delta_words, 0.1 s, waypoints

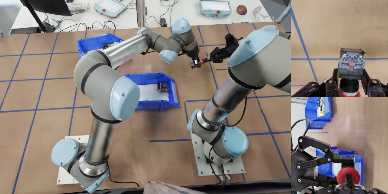R 340 735 615, -86 50 -5, 50 86 3, 0. L 301 759 615, 49 87 3, -6 0 100, 38. Camera 952, -1 89 46, 100 2 0

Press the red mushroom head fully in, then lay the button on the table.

R right 20 up 11 away 2 tipaway 0 open 1 L right 2 up 3 tipaway 0 close 37
